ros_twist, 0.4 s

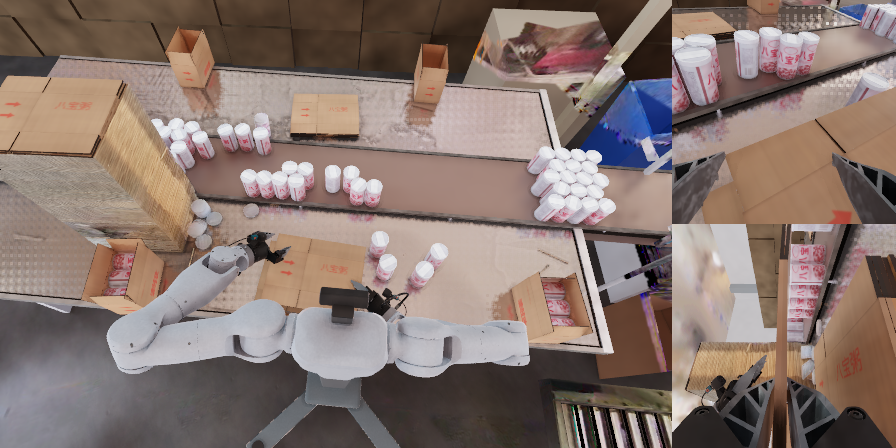R 241 -32 155, 65 76 -1, -1 -1 -100, 5. L 348 236 206, 63 -53 -56, -57 -81 12, 82. Camera -159 10 1365, 46 3 -89, 9 -100 1

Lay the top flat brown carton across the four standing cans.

right_twist: {linear: {x: 0.041, y: -0.135, z: 0.002}, angular: {x: 0.02, y: 0.00, z: -0.03}}
right_gripper: {position: 0.000}
left_twist: {linear: {x: 0.000, y: 0.000, z: 0.000}, angular: {x: 0.00, y: 0.01, z: 0.00}}
left_gripper: {position: 0.082}
